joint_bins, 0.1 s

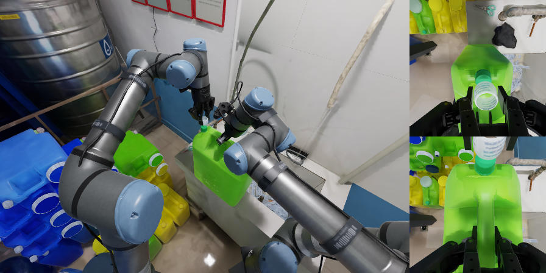R joints -54 -71 -108 -69 93 -9, 427 -145 362, 27 26 -93, 70 -72 0, 23. L joints -111 -111 -50 -112 83 -66, 504 -70 419, -9 -10 -99, 70 -71 0, 38. Camera -56 -39 939, 66 -4 -75, -5 -100 1

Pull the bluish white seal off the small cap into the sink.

128 128 128 128 128 128 12 128 128 128 128 128 128 0
